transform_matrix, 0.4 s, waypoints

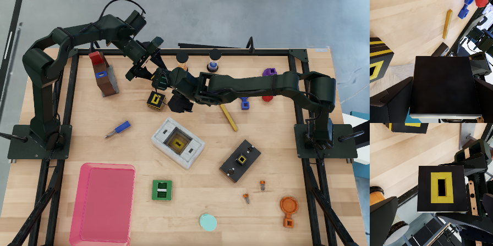R 190 51 136, 57 57 -59, -7 75 65, 80. L 217 82 118, -54 -74 -41, 30 -62 73, 54. Camera -226 -8 932, 31 0 -95, 0 -100 -1
right matrix: -0.816 -0.070 0.574 0.190 0.334 0.754 0.566 0.051 -0.472 0.653 -0.592 0.136; gripper: 0.080
left matrix: 0.789 0.298 -0.537 0.217 -0.267 -0.620 -0.738 0.082 -0.553 0.726 -0.410 0.118; gripper: 0.054

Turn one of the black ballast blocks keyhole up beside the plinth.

right matrix: -0.815 -0.070 0.576 0.209 0.343 0.743 0.575 0.074 -0.468 0.665 -0.582 0.119
left gripper: 0.013
